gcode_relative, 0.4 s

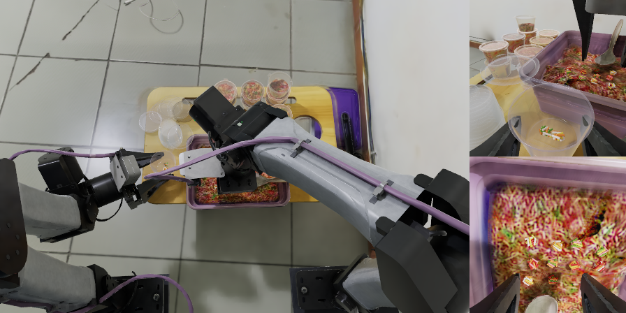R 225 -3 83, 1 17 -99, 100 8 2, 45. L 249 130 75, 40 -91 -15, -92 -40 1, 44. Camera 60 1 727, 30 -3 -95, -4 -100 2

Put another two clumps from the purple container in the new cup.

T1 G91 G1 X-0.2 Y-0.7 Z-0.5 A-0.1 B0.3 C-0.1 S46.5
T2 G91 G1 X0.0 Y0.0 Z0.0 A0.0 B0.0 C0.0 S42.8
